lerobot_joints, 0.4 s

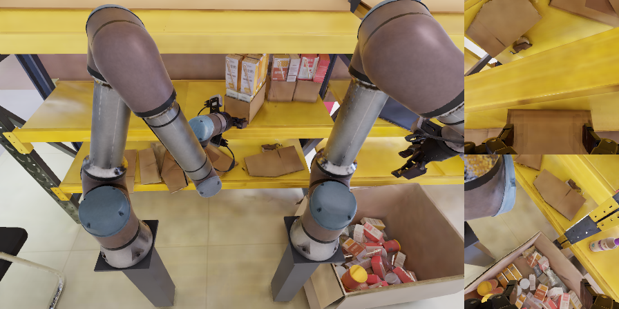R joints -20 -91 115 81 74 -165, 130 -549 109, 33 13 -94, 78 -60 19, 75. L joints 24 -67 140 -219 -57 -20, 466 -60 35, 78 -41 -47, 47 88 -1, 81. Camera -334 -3 660, 68 -4 -73, -4 -100 2
{"right_j1.pos": -19.5, "right_j2.pos": -91.1, "right_j3.pos": 114.6, "right_j4.pos": 81.0, "right_j5.pos": 74.0, "right_j6.pos": -165.0, "right_grip.pos": 86, "left_j1.pos": 24.2, "left_j2.pos": -67.0, "left_j3.pos": 140.5, "left_j4.pos": -219.3, "left_j5.pos": -57.0, "left_j6.pos": -19.8, "left_grip.pos": 92}

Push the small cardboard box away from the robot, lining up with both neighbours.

{"right_j1.pos": -19.5, "right_j2.pos": -91.1, "right_j3.pos": 114.6, "right_j4.pos": 81.0, "right_j5.pos": 74.0, "right_j6.pos": -165.0, "right_grip.pos": 87, "left_j1.pos": 26.3, "left_j2.pos": -64.9, "left_j3.pos": 136.2, "left_j4.pos": -216.5, "left_j5.pos": -58.1, "left_j6.pos": -19.6, "left_grip.pos": 91}
